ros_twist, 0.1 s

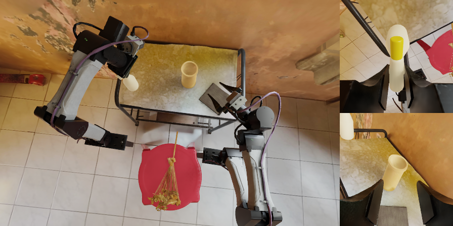R 257 -170 934, 61 79 -1, 74 -56 37, 60. L 282 212 914, 29 -14 -95, -50 -87 -2, 25. Camera -11 -10 1574, 22 1 -97, 15 -99 2

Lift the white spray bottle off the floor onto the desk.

right_twist: {linear: {x: 0.000, y: 0.000, z: 0.000}, angular: {x: 0.00, y: 0.00, z: 0.00}}
right_gripper: {position: 0.060}
left_twist: {linear: {x: -0.002, y: 0.006, z: -0.098}, angular: {x: 0.07, y: 0.20, z: -0.01}}
left_gripper: {position: 0.000}
